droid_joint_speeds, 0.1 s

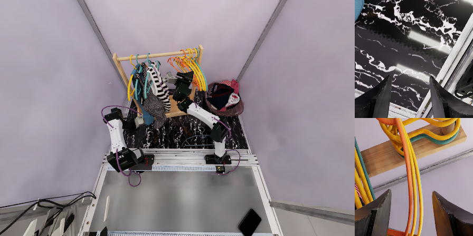R joints 48 112 107 32 61 -98, 441 -66 473, 94 -26 22, -29 -23 93, 44. L joints 24 65 65 -88 29 93, 173 333 179, 24 -43 -87, -92 -38 -7, 45. Camera -180 12 952, 52 1 -86, 1 -100 -1

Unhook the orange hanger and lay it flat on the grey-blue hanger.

[0.00, -0.03, -0.06, 0.04, -0.04, 0.00, 0.48, 0.00, 0.00, 0.00, 0.00, 0.00, 0.00, 0.48]
